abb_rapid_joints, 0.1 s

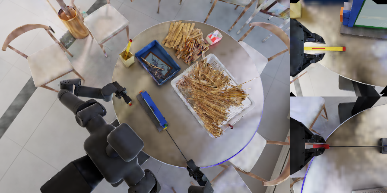R joints 42 -75 -14 -105 3 11 58, 287 -460 71, 1 16 -99, 100 -9 0, 20. L joints 32 61 -11 -136 -42 47 -73, 213 333 66, 0 0 -100, -100 -6 0, 41. Camera 182 -24 1450, 13 16 -98, 78 -62 0
T_ROB_R: MoveAbsJ [42.4,-75.0,-13.7,-104.8,2.7,10.8,58.0], vmax, fine, tool0;
T_ROB_R: g_MoveTo 20.0;
T_ROB_L: MoveAbsJ [31.6,61.1,-10.7,-136.0,-41.7,46.9,-72.6], vmax, fine, tool0;
T_ROB_L: g_MoveTo 41.4;

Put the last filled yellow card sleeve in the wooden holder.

T_ROB_R: g_MoveTo 12.5;
T_ROB_L: MoveAbsJ [31.2,60.9,-11.5,-135.2,-41.9,46.5,-71.8], vmax, fine, tool0;
T_ROB_L: g_MoveTo 42.2;
